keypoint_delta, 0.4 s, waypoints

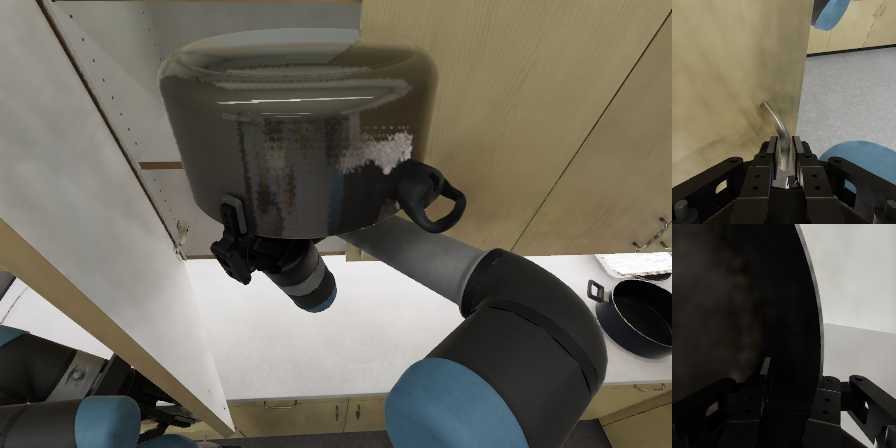R -87 224 233, -21 -96 -20, -48 28 -83, 17. L -243 634 135, 71 70 -9, -12 0 -99, 14. Camera 1074, 1 75 67, 100 -2 0

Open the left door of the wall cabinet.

R390576597504504482524494507 L500500500500500504499500495
